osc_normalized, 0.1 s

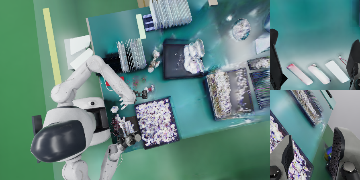R 429 -130 213, 89 44 12, 17 -57 81, 39. L 455 158 91, 20 3 -98, -13 -99 -6, 65. Camera 440 71 1373, 2 12 -99, 98 -19 0

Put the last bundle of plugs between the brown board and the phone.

[0.000, 0.000, 0.000, 0.000, 0.000, 0.000, 0.34, 0.060, 0.020, -0.001, -0.011, 0.004, 0.057, -0.02]
